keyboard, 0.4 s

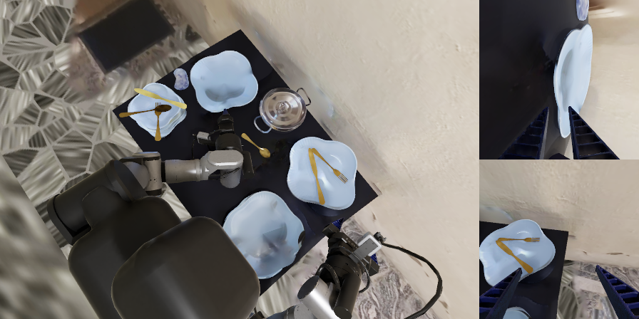R 338 880 9, 54 59 61, 73 4 -68, 103. L -55 1062 453, -15 47 87, -7 -88 46, 30. Camera 1098, 0 97 25, 100 0 0

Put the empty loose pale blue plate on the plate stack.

L> a4 f11 w25
